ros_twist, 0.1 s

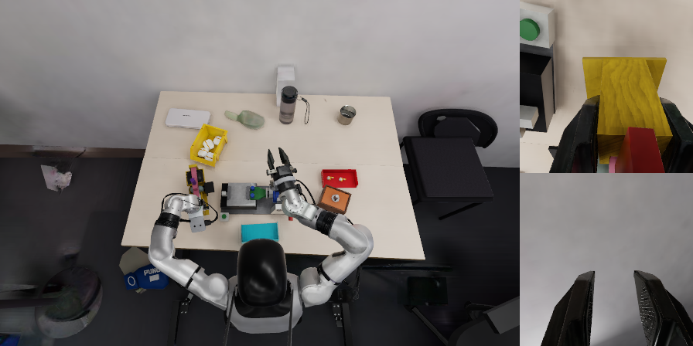R 380 -48 383, 97 23 5, -23 96 13, 29. L 299 238 93, 17 6 -98, -16 99 3, 32. Camera 2 0 1058, 41 0 -91, -4 -100 -2

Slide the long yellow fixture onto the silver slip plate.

right_twist: {linear: {x: 0.000, y: 0.000, z: 0.000}, angular: {x: 0.00, y: 0.00, z: 0.00}}
right_gripper: {position: 0.030}
left_twist: {linear: {x: -0.060, y: -0.160, z: 0.099}, angular: {x: 0.04, y: 0.00, z: -0.04}}
left_gripper: {position: 0.001}
